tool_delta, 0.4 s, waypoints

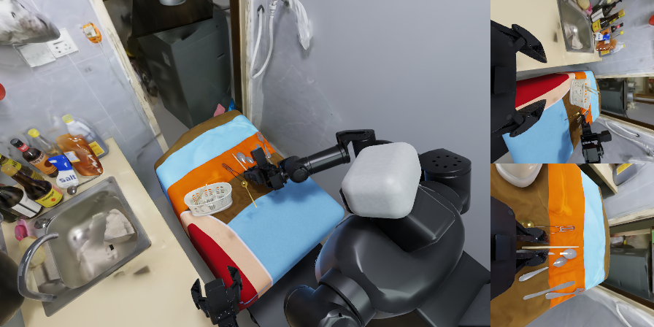R 10 1013 626, -42 70 57, 81 1 59, 15. L -107 853 144, -31 60 74, 92 1 38, 92. Camera 1032, 0 83 55, 100 0 0

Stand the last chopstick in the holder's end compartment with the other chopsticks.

R496500511500500500499
